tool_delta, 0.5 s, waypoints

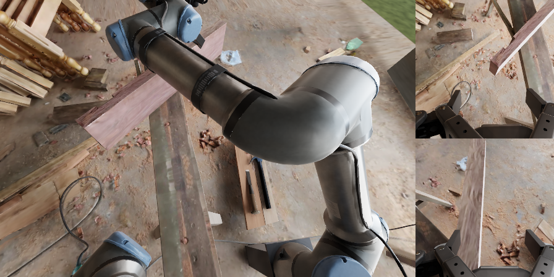R -26 464 681, 36 79 49, 82 -2 -57, 87. L -378 267 177, -7 88 48, 99 1 13, 88. Camera 1118, 7 89 46, 100 -8 0

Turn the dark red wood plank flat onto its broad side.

R508458520499504504501
